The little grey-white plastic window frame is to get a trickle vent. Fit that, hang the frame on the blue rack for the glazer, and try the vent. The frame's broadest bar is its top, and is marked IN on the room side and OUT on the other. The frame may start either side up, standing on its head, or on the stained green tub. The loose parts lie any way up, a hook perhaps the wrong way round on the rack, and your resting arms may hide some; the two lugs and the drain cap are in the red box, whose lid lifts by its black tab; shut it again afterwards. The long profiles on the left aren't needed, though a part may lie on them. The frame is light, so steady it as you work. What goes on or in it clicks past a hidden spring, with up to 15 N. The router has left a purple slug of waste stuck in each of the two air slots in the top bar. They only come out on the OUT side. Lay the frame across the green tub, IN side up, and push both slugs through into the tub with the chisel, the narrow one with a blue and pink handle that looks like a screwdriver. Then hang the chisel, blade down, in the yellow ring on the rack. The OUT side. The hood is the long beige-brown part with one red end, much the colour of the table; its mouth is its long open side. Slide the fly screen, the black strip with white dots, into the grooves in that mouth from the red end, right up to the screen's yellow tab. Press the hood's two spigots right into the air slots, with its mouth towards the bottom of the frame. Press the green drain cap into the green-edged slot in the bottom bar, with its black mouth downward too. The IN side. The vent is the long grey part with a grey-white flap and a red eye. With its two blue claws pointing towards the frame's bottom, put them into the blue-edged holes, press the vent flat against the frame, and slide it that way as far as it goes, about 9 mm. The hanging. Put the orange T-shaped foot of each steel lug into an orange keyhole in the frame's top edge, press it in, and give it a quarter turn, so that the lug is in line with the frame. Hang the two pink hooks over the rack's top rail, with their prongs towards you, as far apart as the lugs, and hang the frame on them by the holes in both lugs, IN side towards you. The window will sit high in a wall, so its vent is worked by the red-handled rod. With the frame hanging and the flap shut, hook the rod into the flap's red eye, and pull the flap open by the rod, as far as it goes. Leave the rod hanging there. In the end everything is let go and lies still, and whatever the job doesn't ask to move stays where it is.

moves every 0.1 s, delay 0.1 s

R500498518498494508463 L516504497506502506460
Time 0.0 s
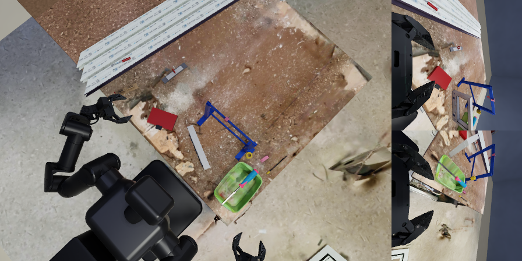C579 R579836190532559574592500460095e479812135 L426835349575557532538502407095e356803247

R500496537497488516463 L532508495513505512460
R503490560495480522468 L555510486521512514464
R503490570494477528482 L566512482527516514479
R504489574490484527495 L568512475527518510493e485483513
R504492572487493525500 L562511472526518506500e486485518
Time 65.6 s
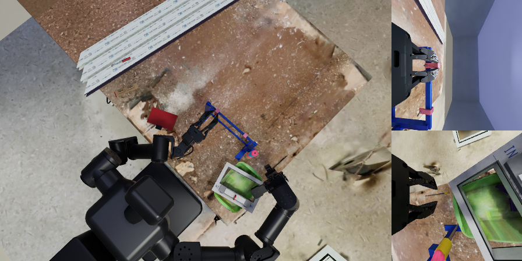C579 R610853263520595523442493581041e562781183 L533798332567500574574500433017e410828284

R495516492497493494500 Le499497510
R496507496
R500501498
hold
hold
hold
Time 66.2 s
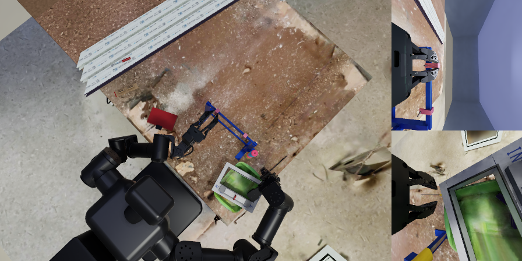C579 R609858261525594522435500576041e561784179 L533798332567500574574500433017e410827286

hold
hold
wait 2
L503504502
L507509504500500502490
L506509503
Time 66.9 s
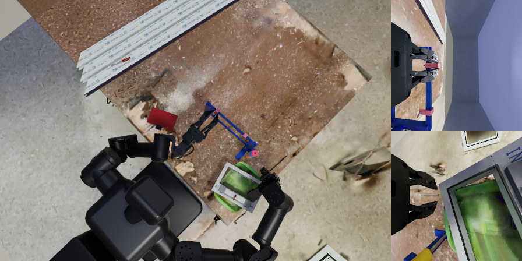C579 R609859261525594522435500576041e561784179 L534800333567501574574500433017e410827287

L504505501
L502506500
L501508499
L500507499e497499504
L500505500e498498504
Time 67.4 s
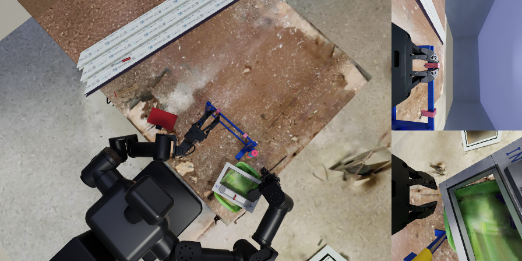C579 R609859261525594522435500576041e561784179 L535803333567501574574501433018e410827287

hold
hold
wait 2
L500504499
L499509499
L499508499500500500519
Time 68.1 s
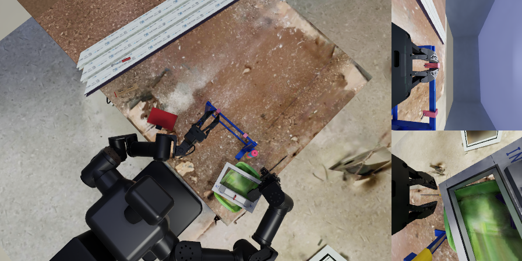C579 R609859261525594522435500576041e561784179 L535804334567501574574501433018e410827288

L499506499500500501519
L500503499500500501516
L500502499500500500507
hold
L500502499
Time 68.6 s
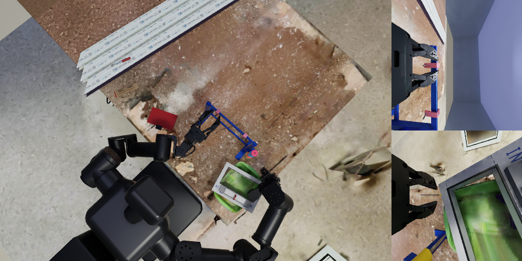C579 R609859261525594522435500576041e561784179 L535805333567501574574501433034e409827287

hold
hold
L490500489
L480499478
L480500477
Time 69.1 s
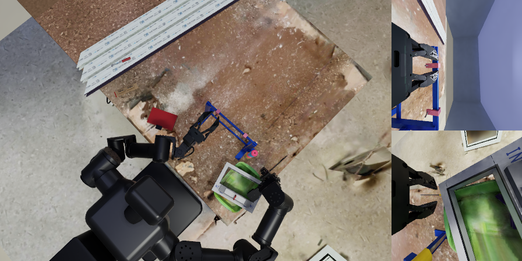C579 R609859261525594522435500576041e561784179 L532805331567501575575501433035e407827287

L484501483
L487501490499501502531
L487501493499501503531
L487501499499501503523
L487504503498502504509
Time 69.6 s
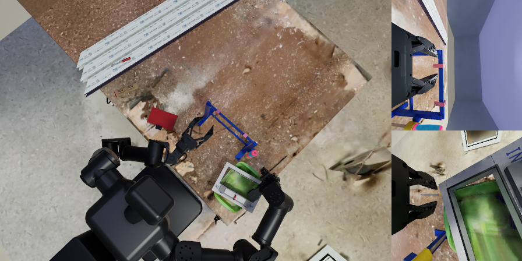C579 R609859261525594522435500576041e561784179 L525806324568504573573503432060e399826285

L480508510497503508500
L472511514496504511500
L458516523495507516500
L448521530493509520500
L441520538493508521500e460474515
